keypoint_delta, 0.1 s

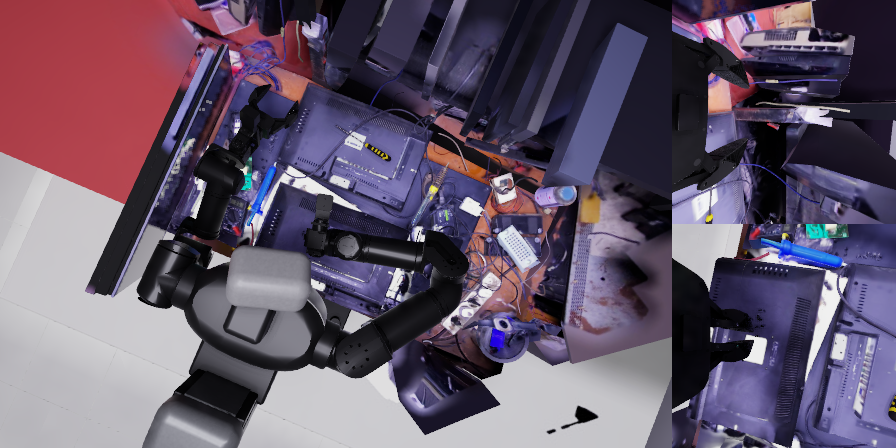R -49 1340 4, 0 100 1, 99 0 -17, 14. L -155 1252 463, 50 30 82, 86 -1 -52, 92. Camera 1462, 0 100 4, 100 0 0

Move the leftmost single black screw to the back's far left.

R500502498505500499496500500
